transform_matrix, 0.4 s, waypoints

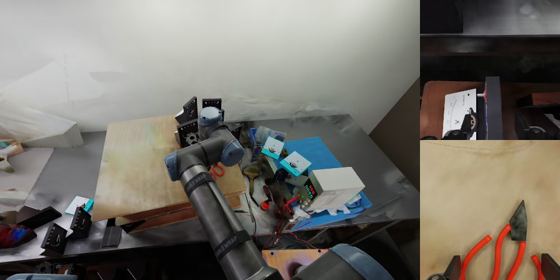R 603 -46 294, -1 -1 -100, 80 -59 -1, 87. L 342 614 -52, 42 0 -91, 0 -100 0, 52. Camera 144 5 1002, 67 -7 -74, -11 -99 0
right matrix: 0.595 0.804 -0.011 0.603 0.804 -0.595 -0.005 -0.046 -0.011 -0.006 -1.000 0.294; gripper: 0.087
left matrix: 0.907 -0.004 0.422 0.342 -0.006 -1.000 0.003 0.614 0.421 -0.005 -0.907 -0.052; gripper: 0.052

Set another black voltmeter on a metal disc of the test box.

right matrix: 0.799 0.601 0.022 0.599 0.601 -0.799 0.024 -0.049 0.032 -0.006 -0.999 0.372; gripper: 0.088
left matrix: 0.907 -0.004 0.421 0.342 -0.006 -1.000 0.003 0.614 0.421 -0.005 -0.907 0.050; gripper: 0.088
